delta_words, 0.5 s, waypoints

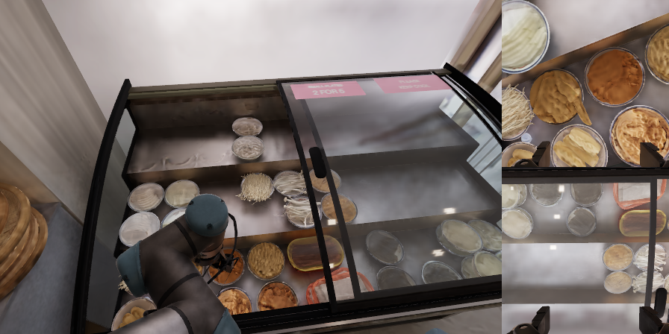R 492 307 298, -4 88 47, -99 1 -10, 87. L -129 671 249, -17 98 7, 96 18 -22, 87. Camera 923, 0 74 68, 100 0 0

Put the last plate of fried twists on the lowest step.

R open 1 L left 43 up 69 near 12 tipnear 2 ccw 10 tipright 6 open 1
